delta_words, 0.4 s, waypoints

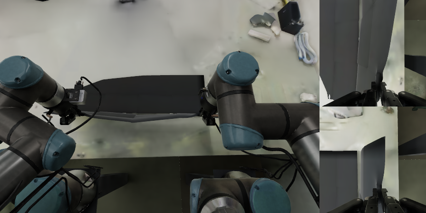R 166 628 190, 0 100 -1, 1 -1 -100, 9. L -302 661 199, 0 100 0, 2 0 -100, 10. Camera 948, 2 95 32, 100 -2 0

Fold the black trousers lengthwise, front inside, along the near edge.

R right 12 up 82 near 20 tipaway 0 close 9 L right 12 up 80 near 30 tipaway 0 close 10
